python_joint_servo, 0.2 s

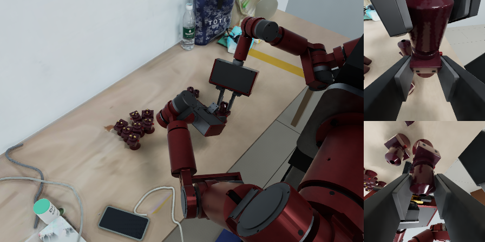R joints 141 -111 53 67 43 -97 -45, 371 -45 149, -9 51 -85, -98 -17 0, 28. L joints -116 -105 132 -66 -57 69 68, 376 -22 101, -22 -80 -56, -97 26 0, 33. Camera 77 584 895, 38 -50 -78, -79 -61 0
right.servo_j([2.464, -1.943, 0.931, 1.177, 0.754, -1.695, -0.777])
right.gripper.move(0.028)
left.servo_j([-2.024, -1.836, 2.307, -1.151, -1.002, 1.202, 1.184])
left.gripper.move(0.033)

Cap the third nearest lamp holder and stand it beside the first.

right.servo_j([2.375, -1.940, 0.920, 1.294, 0.645, -1.681, -0.603])
right.gripper.move(0.016)
left.servo_j([-1.895, -1.787, 2.352, -1.364, -0.880, 1.136, 1.004])
left.gripper.move(0.020)
